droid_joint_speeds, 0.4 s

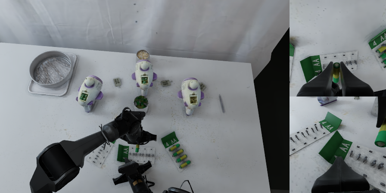R joints 81 122 -39 54 -49 -10, 208 52 12, 72 43 -54, 52 -85 0, 0. L joints -45 111 -79 -8 55 -37, 281 11 77, 1 -14 -99, -3 -99 14, 13. Camera 14 -20 1003, 46 2 -89, 9 -100 2

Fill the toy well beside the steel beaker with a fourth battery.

[0.00, 0.01, 0.00, 0.00, 0.00, 0.01, 1.00, 0.18, -0.37, 0.54, 0.13, -1.16, 0.50, 1.00]
